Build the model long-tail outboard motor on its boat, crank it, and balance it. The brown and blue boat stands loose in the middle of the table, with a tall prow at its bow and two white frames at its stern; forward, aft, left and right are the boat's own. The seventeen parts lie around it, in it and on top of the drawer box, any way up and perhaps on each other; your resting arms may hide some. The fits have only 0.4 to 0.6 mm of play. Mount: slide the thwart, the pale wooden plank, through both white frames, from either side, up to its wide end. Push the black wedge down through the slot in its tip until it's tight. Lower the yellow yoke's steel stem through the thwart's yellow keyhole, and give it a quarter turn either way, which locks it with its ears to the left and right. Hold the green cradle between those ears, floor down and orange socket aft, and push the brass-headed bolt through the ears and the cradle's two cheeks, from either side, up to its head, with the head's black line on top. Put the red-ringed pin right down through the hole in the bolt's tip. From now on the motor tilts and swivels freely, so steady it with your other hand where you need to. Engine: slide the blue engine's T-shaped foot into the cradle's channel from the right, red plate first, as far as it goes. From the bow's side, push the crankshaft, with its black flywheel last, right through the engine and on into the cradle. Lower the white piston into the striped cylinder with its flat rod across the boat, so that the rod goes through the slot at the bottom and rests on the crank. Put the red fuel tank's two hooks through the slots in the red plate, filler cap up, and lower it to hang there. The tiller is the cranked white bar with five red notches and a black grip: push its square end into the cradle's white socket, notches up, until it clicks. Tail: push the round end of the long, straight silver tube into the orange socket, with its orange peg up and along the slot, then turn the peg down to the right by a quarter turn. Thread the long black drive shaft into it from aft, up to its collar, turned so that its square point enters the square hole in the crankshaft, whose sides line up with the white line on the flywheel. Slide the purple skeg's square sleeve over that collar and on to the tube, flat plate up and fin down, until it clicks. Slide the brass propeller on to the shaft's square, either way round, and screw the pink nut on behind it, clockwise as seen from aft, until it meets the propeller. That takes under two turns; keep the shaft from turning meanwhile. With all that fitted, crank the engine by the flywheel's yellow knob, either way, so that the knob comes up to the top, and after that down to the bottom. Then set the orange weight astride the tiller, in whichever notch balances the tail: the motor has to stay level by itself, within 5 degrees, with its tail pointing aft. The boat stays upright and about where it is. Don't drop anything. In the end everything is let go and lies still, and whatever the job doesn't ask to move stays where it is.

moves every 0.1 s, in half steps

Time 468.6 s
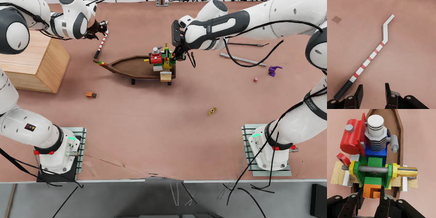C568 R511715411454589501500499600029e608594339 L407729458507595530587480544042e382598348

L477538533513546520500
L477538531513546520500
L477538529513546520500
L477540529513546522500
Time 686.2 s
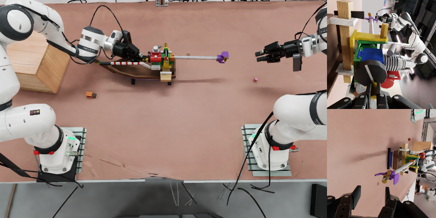C568 R615705404415553506447415501047e636586321 L476712406589490455498401517013e363629378

R527468483533458483500
R525470481533456485500
R523472481533454485500
R521474481532454487500
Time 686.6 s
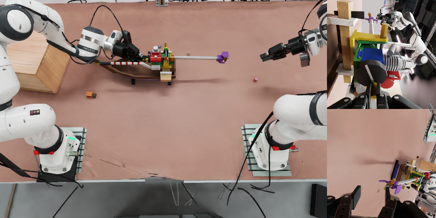C568 R620704402420560498441422480047e635586319 L476712406589490455498401517013e363629378

R519476483532454487500
R517480483532454487500
R513482482530452487500
R511484482530450487500
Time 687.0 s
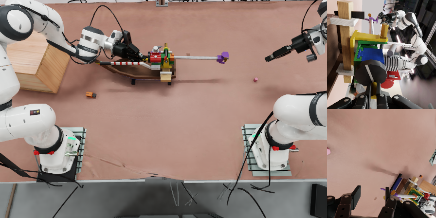C568 R626704399428569489442433453047e634585318 L476712406589491455498401517013e363629378

R507486484530450487500
R504490486530450487500
R502494488530450487500
R502498492530450487500
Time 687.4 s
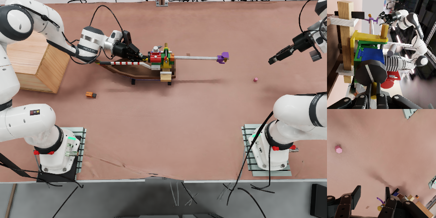C568 R629705396436575483450443435047e633585316 L476712406589491455498401517013e363629378

R502502494530448487500
R502504494528448489500
R502506494528448489500
R502508496528448489500
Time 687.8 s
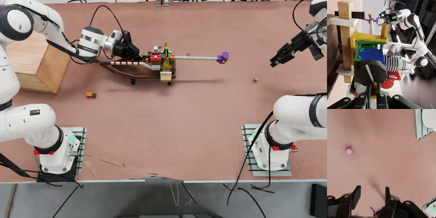C568 R632707395447582478467456416047e632585316 L476712406589491455498401517013e363629378

R500510496528448489500
R496512496528448489500
R494516494528446491500
R494518492528446491500
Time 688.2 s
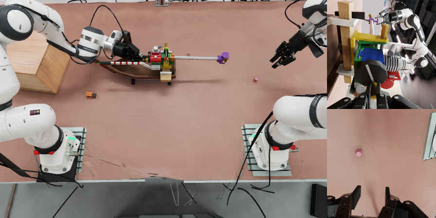C568 R635710396458588477488469406047e632585315 L476712406589491455498401517013e363629378

R492520490526446491500
R492522490526446491500
R490522492526446491500
R490524494526446491500
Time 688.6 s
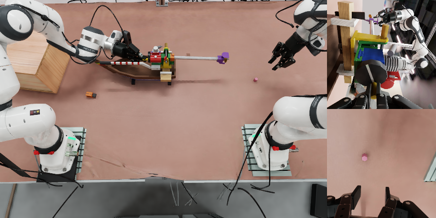C568 R636714396468592478511480403047e631585315 L476712406589491455498401517013e363629378

R488524494524444491500
R488526494524444491500
R486526494522444491500
R486528494522444493500
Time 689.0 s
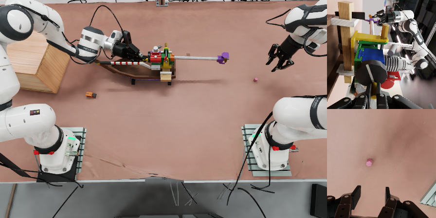C568 R637719397477595480533488406047e630585314 L476712406589491455498401517013e363629378

R486528496522444493500
R486530496520444493500
R486532498520444491500
R484536497520444491500
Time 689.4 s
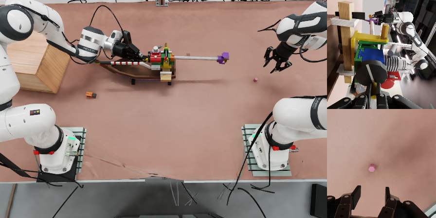C568 R637724398486598485556495417047e630585314 L476712406589491455498401517013e363629378

R482538499518444493500
R482542499516444493500
R482544501516442493500
R482550503514442492500
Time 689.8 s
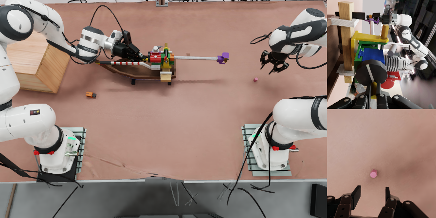C568 R636730399495600493578500437047e629585315 L476712406589491455498401517013e363629378

R482554503514442492500
R482554501510456494500
R484552497506470498500
R484546495502480500500
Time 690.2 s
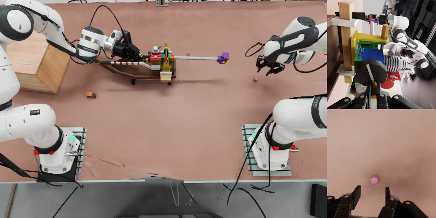C568 R635736400499600499589500454047e630586320 L476712406589491455498401517013e363629378

R488538498500484500500
R488532498500488500500
R488528498500488500500
R488528498500490500500
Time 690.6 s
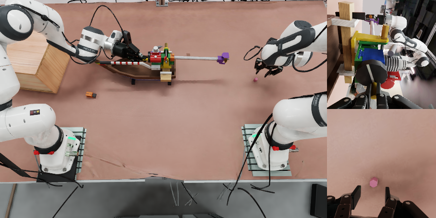C568 R635740400500600499590500457047e631586324 L476713406589491455498401517013e363629378

R488528498500490500500
R488524496500490500500
R488518496500492500500
R488512496500494500500
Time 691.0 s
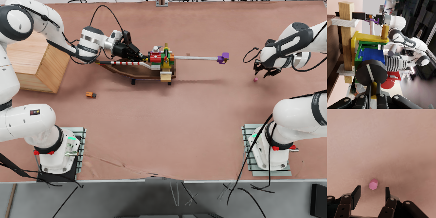C568 R635743400500600500591500459047e631587327 L476713406589491455498401517013e363629378

R490508496
R490506496
R490506494
R490506494
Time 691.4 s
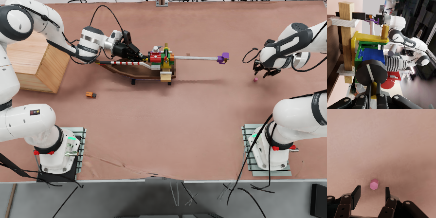C568 R635743400500600500592500460047e631587327 L476713406589491455498401517013e363629378

R492506494
R496504496
hold
hold
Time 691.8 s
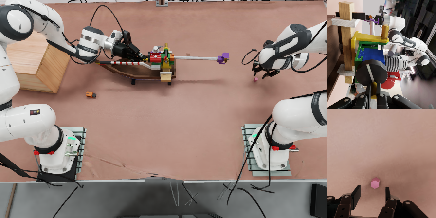C568 R634744399500600500592500461047e631587328 L476713406589491455498401517013e363629378

L502500496
hold
L502500496
R502512502500502500491 L502500496
R502524502500504500491 L502500496
R502536500500504500491 L502500496
R504540498 L502500496
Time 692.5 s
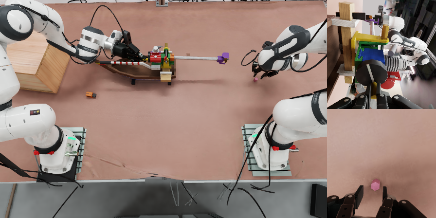C568 R633745400500600500592500462038e632587330 L476713407589491455498401517013e363629378

R504534498 L502498496
R506528500498506500500 L502498496
R508522502498506500500 L502498496
R508520504500506500500 L502498496
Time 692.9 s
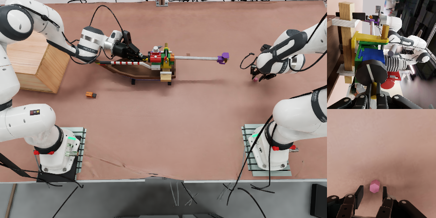C568 R633750399499600500592500462038e633589336 L476713407589491455498401517013e363629378

R508516506 L502498496
R508516506 L502498496
R508514506498506498500 L502498496
R508514506498506498500 L502498496
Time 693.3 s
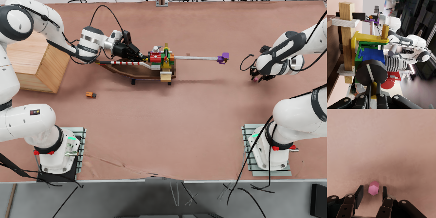C568 R633752399499600500592501462038e633590338 L476713407589491455498401517013e363629378

R508510508 L502498496
R506506510 L502498496
R506504510 L502498496
R504502510 L502498496
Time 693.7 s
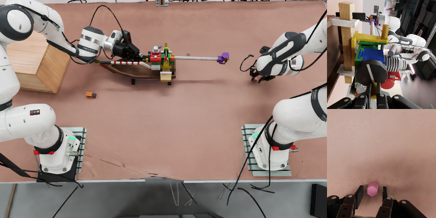C568 R633753398500600500592500461038e634590339 L476713407589491455498401517013e363629378

R504502510 L502498496
R504502510 L502498496
R504502508 L502498496
R502502504 L502498496
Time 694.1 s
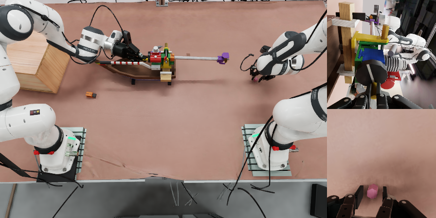C568 R634753400500600500591500460038e634591340 L476713407589491455498401517013e363629378

L502498496
L502498496
L502498496
L502498496
L502498496
L502498496
L502498496
L502498496
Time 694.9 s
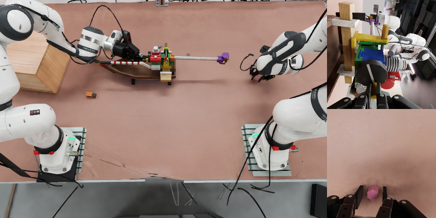C568 R634754400500600500591500459038e634591341 L476713407589491455498401517013e363629378

R502498498500500500462 L502498496
R502498498500500500462 L502498496
R500498498500500500464 L502498496
R500498498500500500479 L502498496
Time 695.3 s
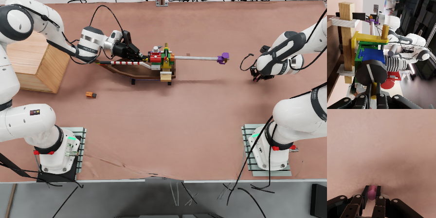C568 R634754400500600500591500459018e634591340 L476713407589491455498401517013e363629378

R500498498500500500482 L502498496
R500498498500500500482 L502498496
R500498498500500500482 L502498496
L502498496
L502498496
L502498496
L502498496
L502498496
L502498496
L502498496
L502498496
L502498496
L502498496
L502498496
L502498496
L502498496
L502498496
L502498496
L502498496
L502498496
R500488500 L502498496
R500480500 L502498496
R500462500 L502498496
R500450500 L502498496
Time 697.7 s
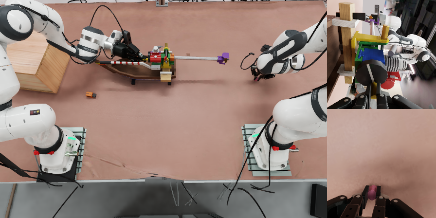C568 R634752400501600499591499459018e634590338 L476713407589491456498401517013e363629378

R496430502502494506490 L502498496
R494418502504488512490 L502498496
R488426506505476522490 L502498496
R484438507507468530490 L502498496
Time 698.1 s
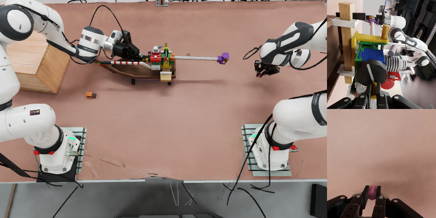C568 R633741400493600499593506465018e631587326 L476713407589491456498401517013e363629378

R478454511509462534490 L502498496
R477466515509462536490 L502498496
R475472521511462536490 L502498496
R473472529513462538490 L502498496
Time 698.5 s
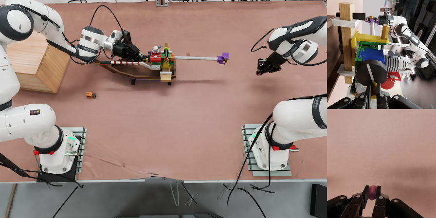C568 R630736399477597500596522482018e631586320 L476713407589491456498401517013e363629378

R473472533515462539490 L502498496
R473472535517462539490 L502498496
R473474535519464537490 L502498496
R473478535521466537490 L502498496
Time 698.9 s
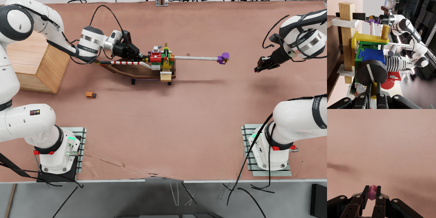C568 R625730401458591500591542504018e633586320 L476713407589491456498401517013e363629378

R473482535521468537490 L502498496
R475488535523468537490 L502498496
R477492537523470537490 L502498496
R479498539525470537490 L502498496
